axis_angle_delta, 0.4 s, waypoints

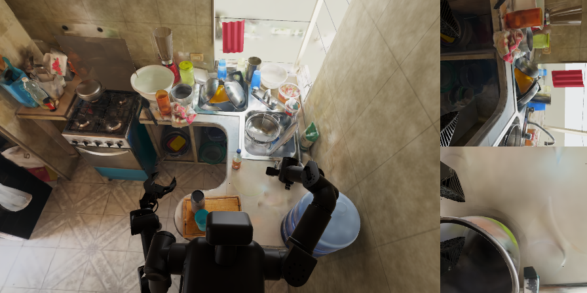R 518 -402 64, 24 -29 -93, 92 -24 32, 51. L 486 333 171, 93 -26 -27, -27 -96 1, 95. Camera -103 27 1383, 55 1 -84, 5 -100 2

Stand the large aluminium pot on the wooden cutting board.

right position: 0.1 0.1 0.0; rotation: 0.93 0.34 0.13 0.2; gripper: 4.6
